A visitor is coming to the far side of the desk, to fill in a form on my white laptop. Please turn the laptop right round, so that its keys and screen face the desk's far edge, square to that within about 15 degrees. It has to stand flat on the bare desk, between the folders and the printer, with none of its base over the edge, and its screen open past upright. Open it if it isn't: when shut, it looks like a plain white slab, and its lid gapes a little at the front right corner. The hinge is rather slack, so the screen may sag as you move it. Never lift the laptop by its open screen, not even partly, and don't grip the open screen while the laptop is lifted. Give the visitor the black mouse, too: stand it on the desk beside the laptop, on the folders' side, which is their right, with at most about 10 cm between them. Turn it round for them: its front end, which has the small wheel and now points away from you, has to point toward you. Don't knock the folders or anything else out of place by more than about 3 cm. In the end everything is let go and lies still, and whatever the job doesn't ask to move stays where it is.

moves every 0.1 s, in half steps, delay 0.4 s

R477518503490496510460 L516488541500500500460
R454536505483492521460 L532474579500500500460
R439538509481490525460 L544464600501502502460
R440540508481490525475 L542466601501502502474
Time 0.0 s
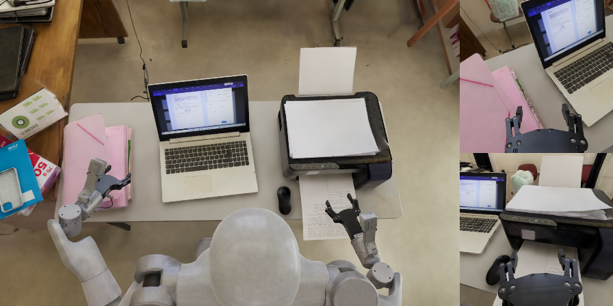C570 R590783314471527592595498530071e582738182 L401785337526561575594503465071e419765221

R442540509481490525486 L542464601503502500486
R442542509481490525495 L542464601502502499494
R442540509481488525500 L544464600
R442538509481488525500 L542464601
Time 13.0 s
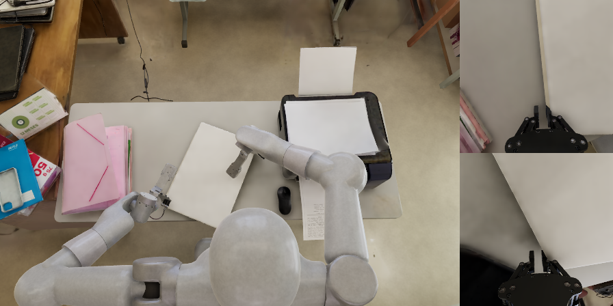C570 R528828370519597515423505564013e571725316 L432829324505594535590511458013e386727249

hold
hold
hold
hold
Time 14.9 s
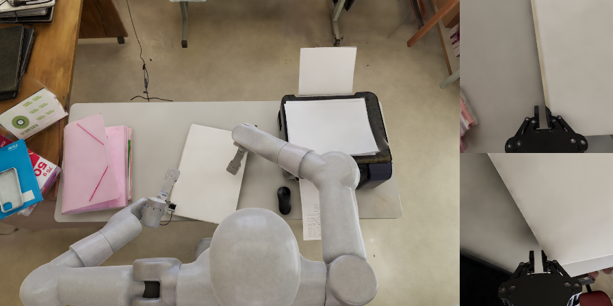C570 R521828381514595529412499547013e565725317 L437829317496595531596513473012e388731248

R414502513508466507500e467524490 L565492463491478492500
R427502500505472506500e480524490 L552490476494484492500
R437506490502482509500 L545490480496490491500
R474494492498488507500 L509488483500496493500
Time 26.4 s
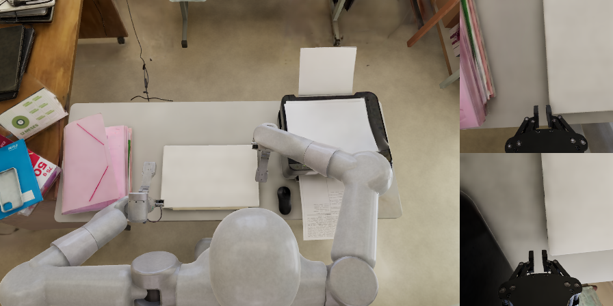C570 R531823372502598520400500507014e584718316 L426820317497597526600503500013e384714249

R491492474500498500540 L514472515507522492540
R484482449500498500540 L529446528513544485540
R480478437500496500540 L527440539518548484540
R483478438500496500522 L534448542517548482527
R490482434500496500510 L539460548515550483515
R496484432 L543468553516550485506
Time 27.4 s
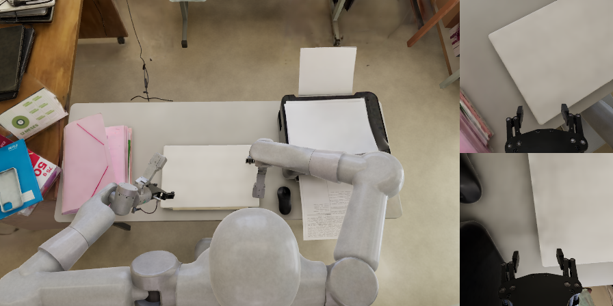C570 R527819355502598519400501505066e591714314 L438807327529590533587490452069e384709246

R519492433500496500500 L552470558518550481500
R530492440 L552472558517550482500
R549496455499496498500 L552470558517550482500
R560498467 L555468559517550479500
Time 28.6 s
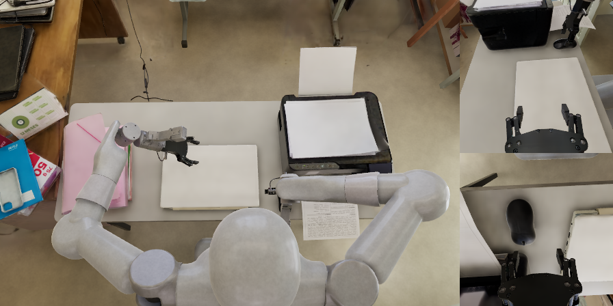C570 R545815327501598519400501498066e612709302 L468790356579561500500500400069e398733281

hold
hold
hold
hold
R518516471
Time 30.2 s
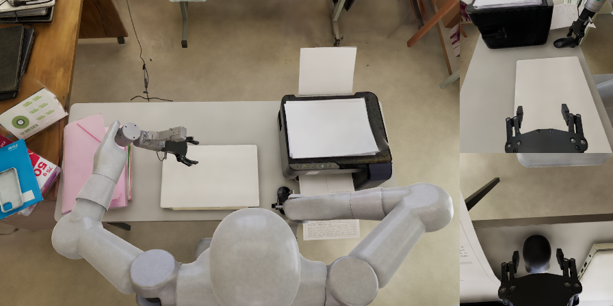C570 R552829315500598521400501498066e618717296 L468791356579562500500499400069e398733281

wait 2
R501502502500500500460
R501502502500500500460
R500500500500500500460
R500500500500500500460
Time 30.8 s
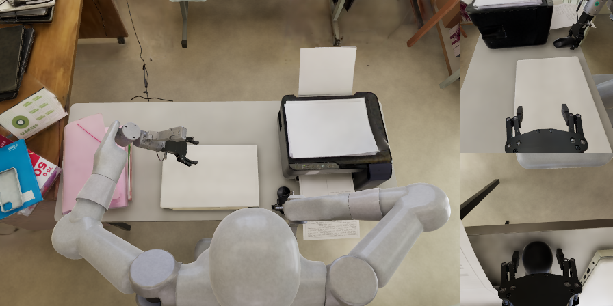C570 R552831315500598521400501498066e617719297 L468791356579562500500499400069e398733281

R502500499500500500460
R502500499500500500460
R492458499500478500490
R483414501500454500490
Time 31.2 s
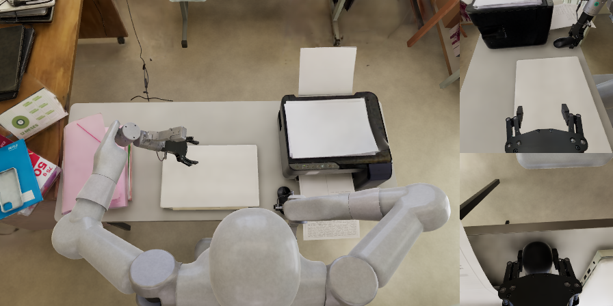C570 R552831315500598521400501498050e617719296 L468791356579562500500499400069e398733281

R459406522503446500490
R441420538504446502490e490464513
R417440543502446503490e467482533
R408456547502448503490
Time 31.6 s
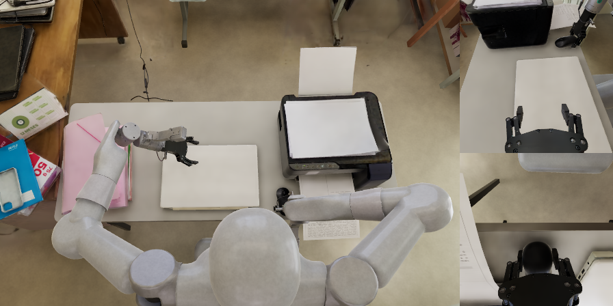C570 R551827314498598519401501487050e618716296 L468791356579562499500499400069e398733281

R403464551503446500490
R404464556503446500490
R406466562503446500490e431496545
R410470566503446500490e432502539
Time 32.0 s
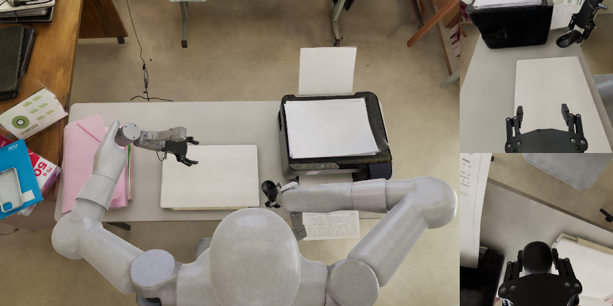C570 R539813319490598517413500450050e615709300 L468791356579562499500499400069e398733281

R414478568501448502490
R419482572500448500490
R423484577500450500490
R423484577500450500490
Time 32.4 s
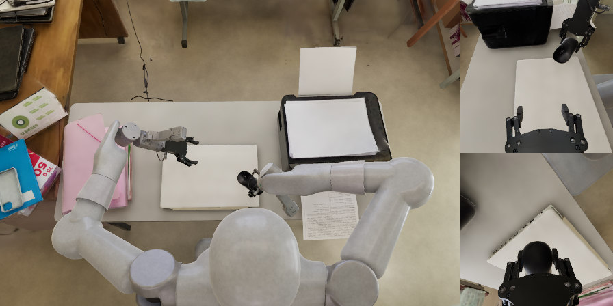C570 R520806330484598512439500421050e601706310 L468791356579562499500499400069e398733281

R425482580502448499490e379450519
R423480584504448499490e368460512
R455484557506470498490
R485494519503492498490
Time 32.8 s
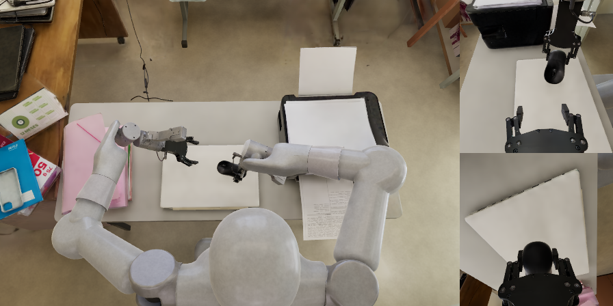C570 R504803344479598504473499404050e585705316 L468791356579562499500499400069e398733281

hold
hold
hold
hold
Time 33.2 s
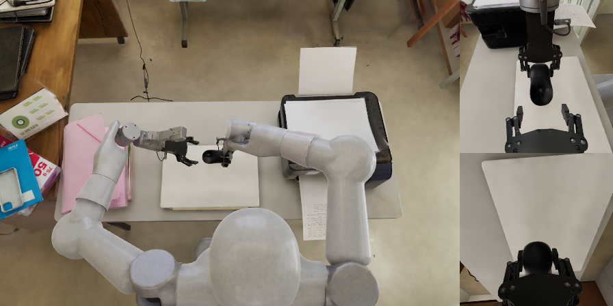C570 R493801356479598500500500400050e567700318 L468791356579562499500499400069e399734281

L529522498500498500500
L556544498500496500500
L561544491
L547532492
L538524497
L539524495
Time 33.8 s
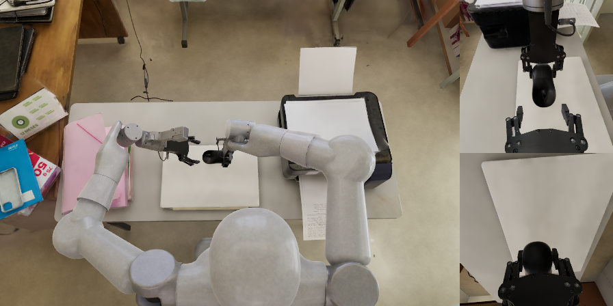C570 R493801356479598500500500400050e566700318 L471793357579562501502500400069e399734282

L525514496e504498509
L509504496e498492504
hold
hold
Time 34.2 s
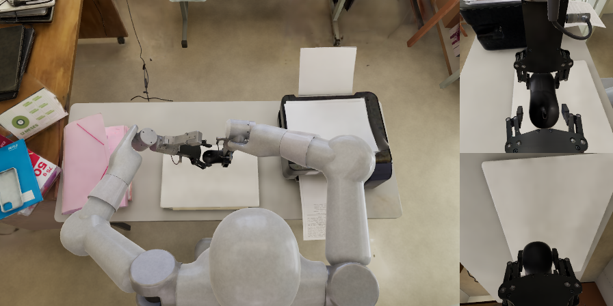C570 R493801356479598500500500400050e566700318 L480800356579562501502500400069e402738284

hold
hold
L498500501500498500460
L498500501500500500460
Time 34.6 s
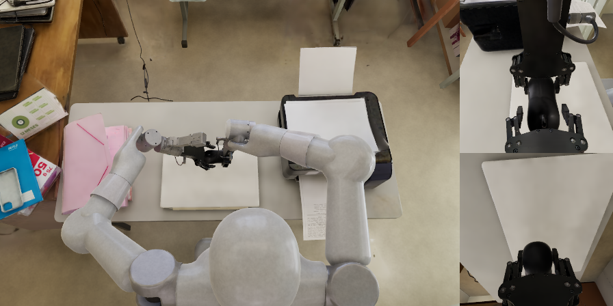C570 R493801356479598500500500400050e566700318 L483801356579562501501499400069e403738285

L500500500500500500460
L498502501500500500460
L500500500500500500460
L498500501500500500460
L501500502
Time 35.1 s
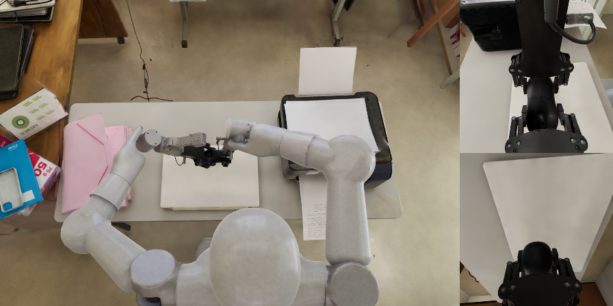C570 R493801356480598500500500400050e566700318 L483801356579562501502499400053e403738285

L501500502
L498500501
hold
R500500500500500500522
R500500500500500500522
R500500500500500500519
R500500503500500500505
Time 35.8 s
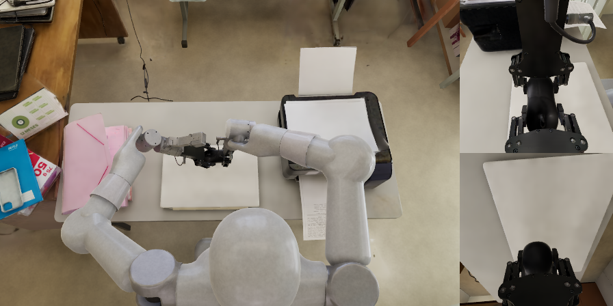C570 R493801356480598500500500400050e566700318 L483801356579561501501499400053e403738285

hold
hold
hold
R523478497500508500500 L460498493500474500490
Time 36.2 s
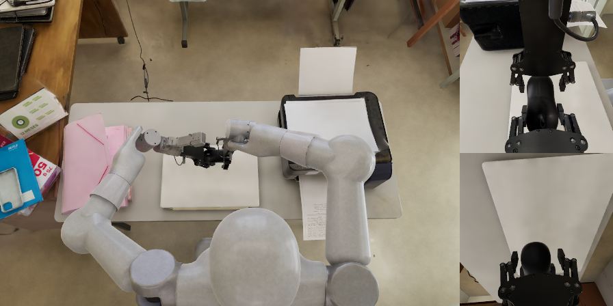C570 R493801356480598500500500400070e566700318 L482801356579562501502499400053e403738285

R546454495500516497500 L418496487500448500490
R559448482500520497500 L385508474498438501490
R557456466500520497500 L393510468498440501490
R553476447499518498500 L397520463498440501490
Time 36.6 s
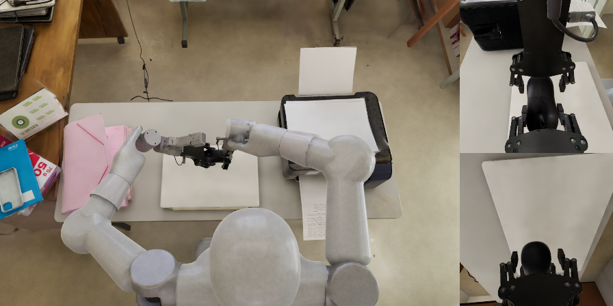C570 R494800356480598500499500400070e568699318 L482800356579561504505500400053e401737282

R547488439499518498500 L397524460498440501490
R545494430499518498500 L397526458496442501490
R545496428496516498500e551480478 L399526456496442501490
R549498430496516498500e545464476 L399528456497440502490
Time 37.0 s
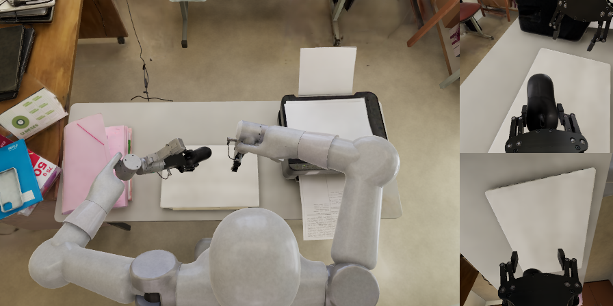C570 R504793351482598503486500401070e580694316 L461800354570561538547501412053e389728262

R555492443502518496500 L399528456496440501490
R560494447500518497500 L407536457497442500490
R564496449500518497500 L414546460497440500490
R570498459499520496500e547468462 L435568461497442500490
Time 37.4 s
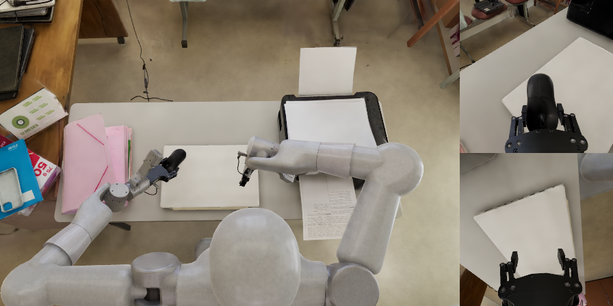C570 R513792337484599503473498404070e592694312 L440804348547561564580501441053e384716249

R573500467498520497500e547468459 L451584465497444500490
R580498479500518497500 L481580475498468497490
R580500479500518497500 L495566486498492497490
R580500479500520497500 L496556495
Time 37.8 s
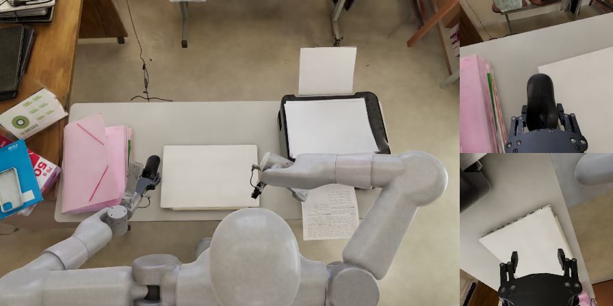C570 R525791326487599505460499408070e603690306 L420811342514561578598501481053e384711246

R577502479499520498500 L498558497
R546500488500512500500 L502536496
R516498498 L501514494
hold
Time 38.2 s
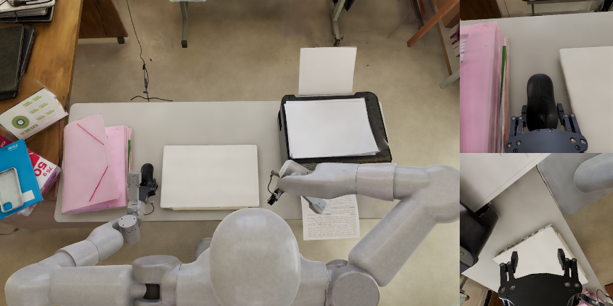C570 R541792321490599506449500414070e613687298 L416825338500561579600500500053e385722248

hold
hold
hold
hold
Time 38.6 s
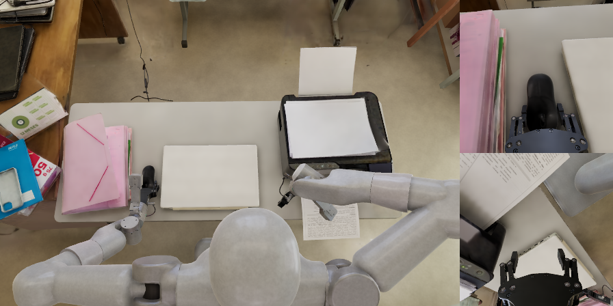C570 R548792319491599506443500418070e619687291 L416830338500561579600499500053e386726249

hold
hold
L500500500500500500514
L500500500500500500513
L500500500500500500511
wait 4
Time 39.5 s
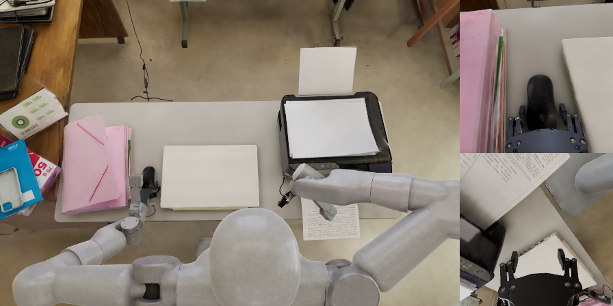C570 R549792319491599506443500418070e620687291 L416830338500561579600499500063e386726249

L500476500
L500452500
L498436504
L499432506
L499458506
L498484504
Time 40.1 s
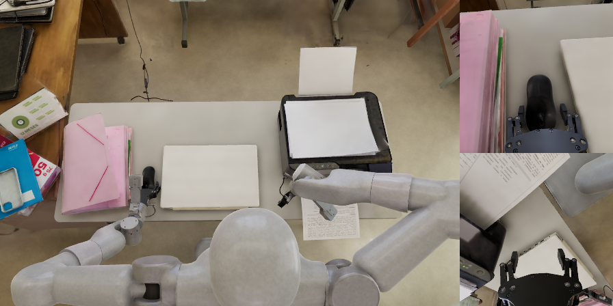C570 R549792319491599506443500418070e620687291 L416828337500562579600499500064e386724249

hold
hold
hold
hold
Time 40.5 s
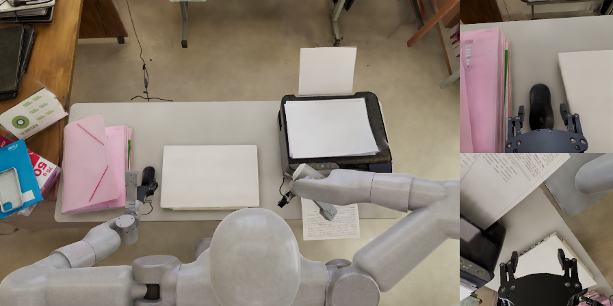C570 R549792319491599506443500418070e620687291 L416818337500562579600500500064e384716247

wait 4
L508490534498520501460
L518482567497540502460
L508478587501544504460
L508484587501544502465
L513500586500544500477
L511510587500544503491
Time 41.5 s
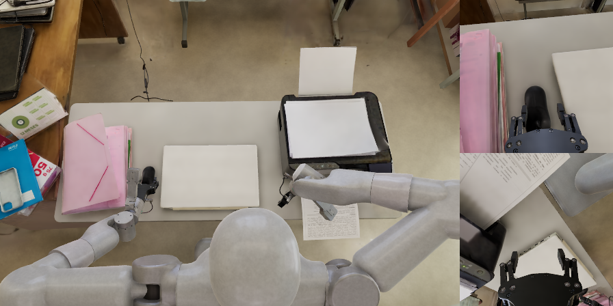C570 R549792319491599506443500418070e620687291 L418818341509563577599499490044e384717248

L515520586500544503500
L515522586500544500500
L508514557500524500500
L501502527
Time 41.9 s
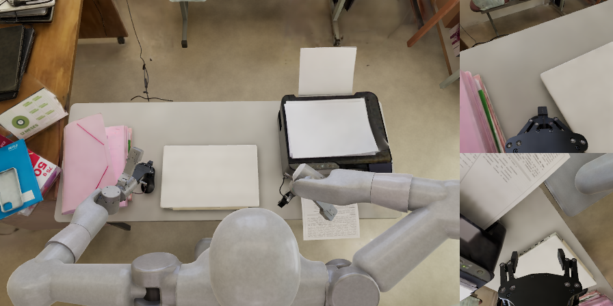C570 R549792319491599506443500418070e620687291 L421817357533564569590500457000e386722253

hold
L500504497
L500504497
L502504499
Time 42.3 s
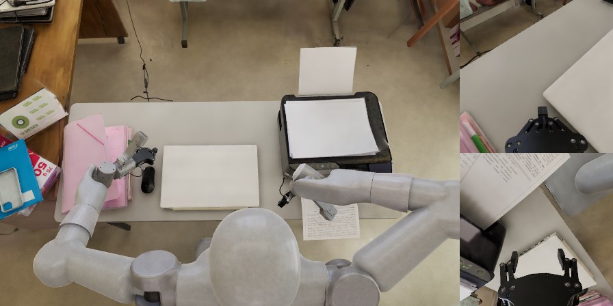C570 R549792319491599506443500418070e620687291 L423820370548565559578500437000e391733264

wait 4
L500528500
L500554500
L508560497
L510550497
L514528499
L519514498
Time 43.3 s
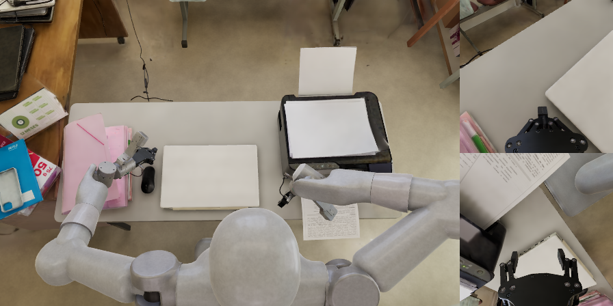C570 R549792319491599506443500418070e620687291 L423823370547565560578501437000e392735266

L520504500
L523502497
L522498499
L519496498
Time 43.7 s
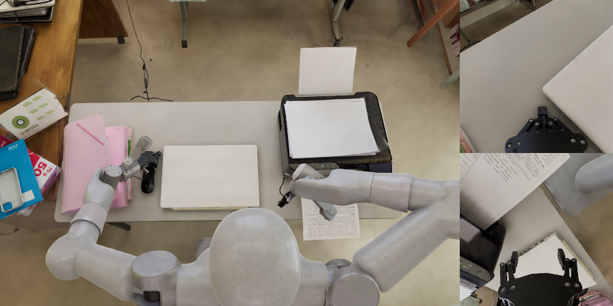C570 R549792319491599506443500418070e620687291 L425831370547565560578501437000e395740268

L513490498
L516484498
L516474498
L516466501
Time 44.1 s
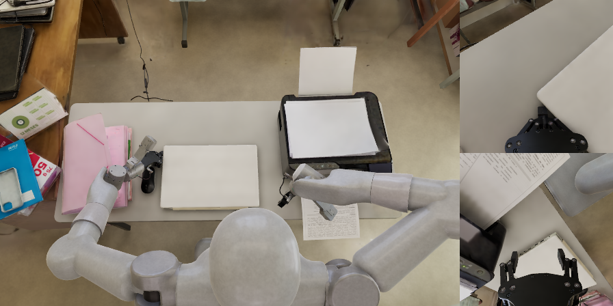C570 R549792319491599506443500418070e620687291 L428831370547565560578501438000e395740268

L515444503507508492500
L516424505512514489500
L516404495513520488500
L518388487513524488500
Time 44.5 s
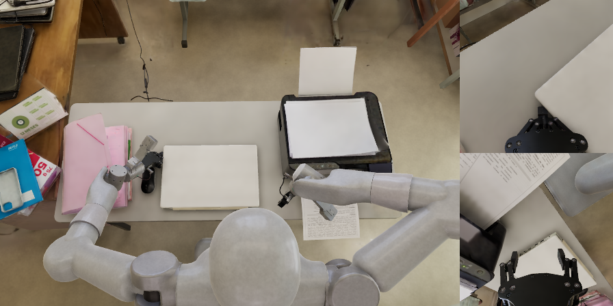C570 R549792319491599506443500418070e620687291 L428830369546567559578501438000e394738267

L519386475513528485500
L521388469513532485500
L524396459513532485500
L525400451512532483500
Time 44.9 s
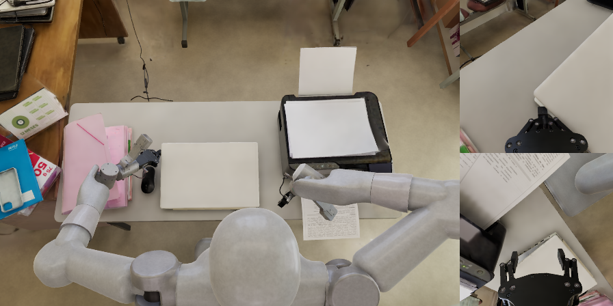C570 R549792319491599506443500418070e620687291 L429817367554562557572500431000e390733264

L524408439509526488500
L522416433507522492500
L518424421504518495500
L514434416500514497500
